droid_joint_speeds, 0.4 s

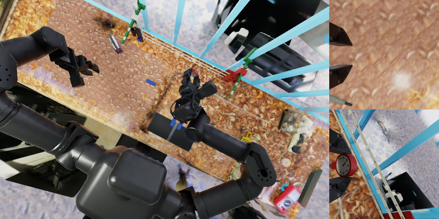R joints 84 -143 -73 -130 -130 -36 -70, 505 -6 204, 72 17 -67, -16 -90 -41, 44. L joints 16 139 -37 -106 -1 -37 -9, 257 476 78, 1 -14 -99, -75 65 -10, 35. Camera 295 32 996, -1 -1 -100, 52 -86 0

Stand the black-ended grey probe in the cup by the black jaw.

[-0.18, -0.05, 0.18, 0.04, 0.08, 0.07, 0.02, 1.00, -0.02, -0.04, -0.04, 0.08, -0.27, -0.04, 0.09, 0.65]
